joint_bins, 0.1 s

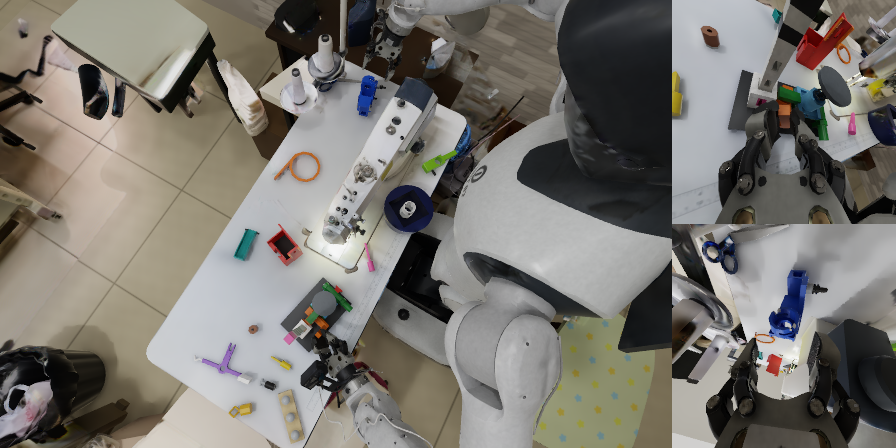R joints 10 -27 -21 -77 94 56 16, 479 -360 161, 18 32 -93, -94 -23 -26, 72. L joints -40 30 96 -92 28 -25 36, 230 403 69, 86 -36 -35, -18 -88 44, 14. Camera 237 308 1017, 12 -21 -97, -87 -50 0

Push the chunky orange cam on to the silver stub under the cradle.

128 128 128 128 128 128 128 152 133 132 123 120 140 146 127 0
